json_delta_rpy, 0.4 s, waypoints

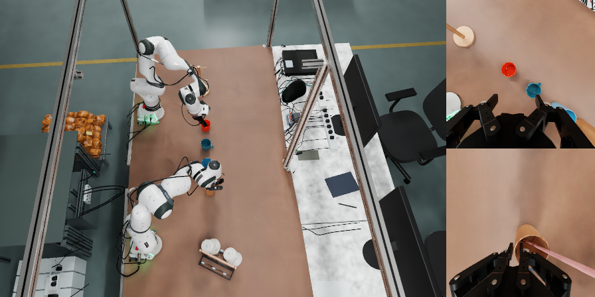R 438 -170 116, -2 2 -100, -100 -4 2, 19. L 368 262 245, 14 11 -98, 62 -78 0, 89. Camera 449 -1000 2271, 3 46 -89, 100 -6 0

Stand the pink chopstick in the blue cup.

{"right": {"position": {"x": 0.0, "y": -1.3, "z": 8.1}, "rotation": {"roll": 0.0, "pitch": 0.5, "yaw": 0.0}, "grip": 0.33}, "left": {"position": {"x": 0.0, "y": 0.2, "z": -0.2}, "grip": 1.00}}
